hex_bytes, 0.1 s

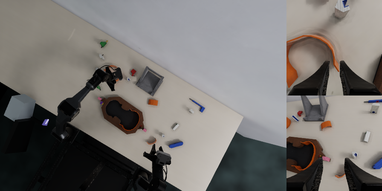R 75 1073 -214, 5 75 66, 89 27 -36, 37. L -211 1246 212, 17 98 4, 26 0 -97, 20. Camera 1314, -1 100 8, 100 1 0

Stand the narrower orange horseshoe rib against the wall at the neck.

800800800800800800A0E7FB7FB820800800800CBD
